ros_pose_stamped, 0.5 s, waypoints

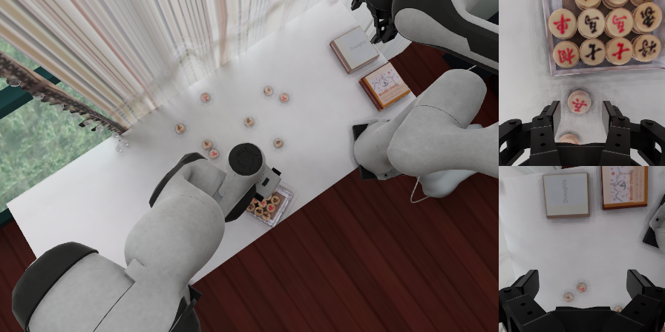R 274 -413 312, 0 1 -100, -99 12 0, 85. L 156 -1 42, 0 1 -100, -36 93 1, 42. Camera 69 54 1061, 10 -8 -99, -56 -83 1
right_pose: {position: {x: 0.2736, y: -0.4131, z: 0.3116}, orientation: {x: -0.663, y: 0.749, z: 0.002, w: 0.004}}
right_gripper: {position: 0.0850}
left_pose: {position: {x: 0.1557, y: -0.0007, z: 0.0416}, orientation: {x: 0.183, y: -0.983, z: -0.004, w: 0.002}}
left_gripper: {position: 0.0417}

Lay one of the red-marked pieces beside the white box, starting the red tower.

right_pose: {position: {x: 0.2726, y: -0.4194, z: 0.3125}, orientation: {x: -0.651, y: 0.759, z: 0.003, w: 0.003}}
left_pose: {position: {x: 0.1558, y: -0.0034, z: 0.0304}, orientation: {x: 0.179, y: -0.984, z: -0.001, w: -0.001}}
left_gripper: {position: 0.0419}
